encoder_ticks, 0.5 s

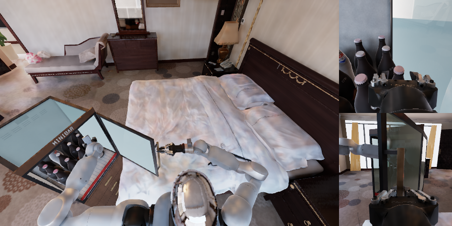R joints 6 46 -43 110 69 -11 -29, 385 153 419, -3 99 -14, 100 3 0, 17. L joints 88 -2 -51 -90 -111 15 -48, 520 741 317, 59 61 -54, 72 -69 1, 56. Camera -68 73 1261, 70 0 -72, 1 -100 1
2111,2568,1554,3304,2832,1920,1714,17,3049,2025,1472,1020,781,2213,1503,56

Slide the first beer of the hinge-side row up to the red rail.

2112,2565,1556,3300,2831,1921,1714,0,3090,2090,1511,1063,728,2155,1551,16
